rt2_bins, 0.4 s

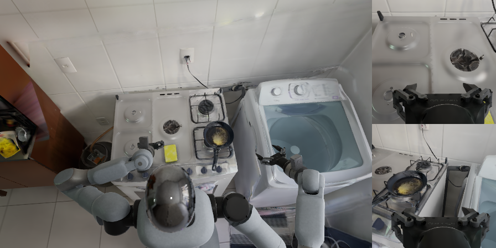R 298 -468 182, 76 30 -58, 38 -93 0, 102. L 434 125 88, 66 -6 -75, -4 -100 5, 102. Camera -124 -38 1278, 48 -3 -88, -7 -100 -1

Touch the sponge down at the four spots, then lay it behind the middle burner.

0 128 128 128 128 128 128 0 110 89 112 131 154 137 0
